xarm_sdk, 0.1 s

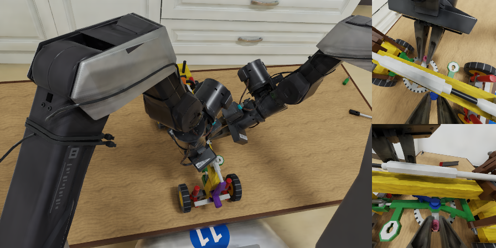R 336 -27 374, 2 71 -71, 99 9 13, 13. L 281 30 395, 25 -22 -94, -88 -46 -12, 11. Camera -39 181 992, 54 -20 -81, -19 -97 12
right.set_servo_cartesian([335.9, -27.3, 374.5, 169.6, -44.1, 102.7])
right.set_gripper_position(114)
left.set_servo_cartesian([281.2, 30.5, 395.3, -172.6, -18.1, -64.9])
left.set_gripper_position(102)

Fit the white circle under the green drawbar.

right.set_servo_cartesian([335.9, -27.6, 374.5, 169.5, -44.1, 102.8])
right.set_gripper_position(0)
left.set_servo_cartesian([281.3, 29.6, 396.1, -172.7, -18.2, -64.6])
left.set_gripper_position(0)
